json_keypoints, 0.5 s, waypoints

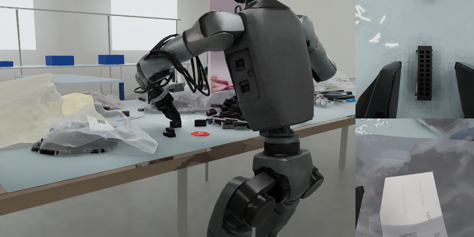R 243 -272 184, 73 33 -60, 40 -92 -2, 82. L 300 43 27, -16 -57 -81, -97 23 3, 38. Camera -640 752 242, 78 -60 -18, -61 -79 0
{"right": {"points": [155.6, -311.7, 256.3, 222.8, -225.2, 185.7, 263.3, -318.5, 183.2]}, "left": {"points": [318.6, 110.5, 124.4, 271.7, 49.3, 28.0, 327.9, 35.9, 26.5]}}

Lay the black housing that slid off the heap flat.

{"right": {"points": [155.6, -311.7, 256.5, 222.8, -225.2, 185.8, 263.4, -318.5, 183.5]}, "left": {"points": [320.4, 110.8, 120.2, 282.8, 48.8, 22.3, 323.5, 39.1, 21.7]}}
